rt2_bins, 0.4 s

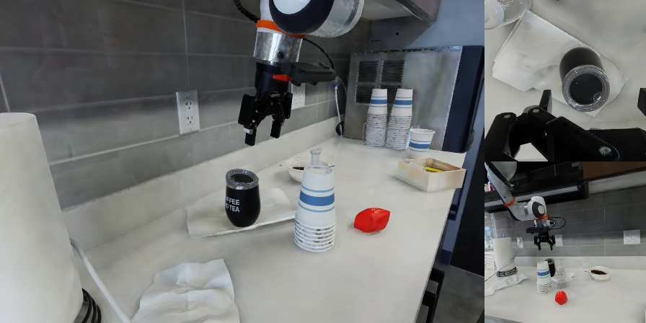R 539 131 221, 16 5 -99, -19 98 2, 88. Camera 86 534 373, 76 -58 -31, -61 -79 -2

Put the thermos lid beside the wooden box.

0 143 135 108 128 124 131 1
